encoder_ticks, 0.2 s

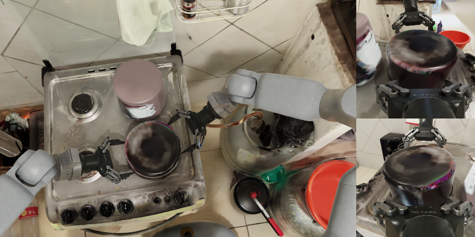R joints -148 -62 74 81 71 18 -48, 429 18 49, -25 77 -59, 95 31 -1, 102. L joints 153 13 -84 -105 -55 -3 41, 394 159 50, 13 -79 -60, -99 -17 0, 102. Camera 153 46 1030, 33 -5 -94, -16 -99 0
359,1342,2894,2968,2860,2258,1500,102,3788,2194,1095,858,1422,2017,2511,102

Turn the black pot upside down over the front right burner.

353,1338,2904,2977,2865,2267,1507,102,3793,2207,1090,855,1411,1993,2502,102
